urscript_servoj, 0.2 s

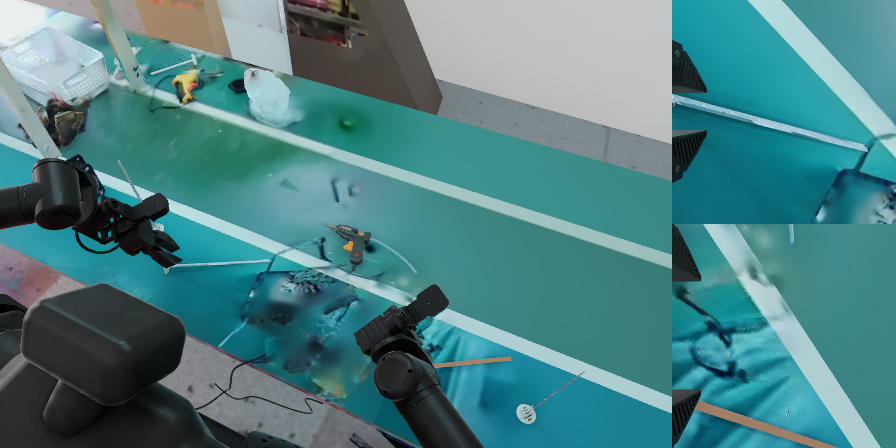R joints -32 -75 52 -129 -125 -6 -72, 441 -319 92, 47 -15 -87, -54 -82 -15, 86. L joints 41 94 37 -128 78 61 -2, 388 314 100, 32 -15 -94, -70 -71 -12, 31. Camera 10 -326 1036, 55 25 -80, 42 -91 0
servoj([-0.5551, -1.3038, 0.9068, -2.2568, -2.1764, -0.1081, -1.2546]) # right
rq_move(51) # right
servoj([0.7171, 1.6460, 0.6474, -2.2411, 1.3652, 1.0651, -0.0327]) # left
rq_move(181) # left

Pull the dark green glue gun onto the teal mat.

servoj([-0.5874, -1.3166, 0.9063, -2.2584, -2.1656, -0.0105, -1.2059]) # right
rq_move(52) # right
servoj([0.6775, 1.5882, 0.6810, -2.2683, 1.4404, 1.1253, 0.0310]) # left
rq_move(178) # left
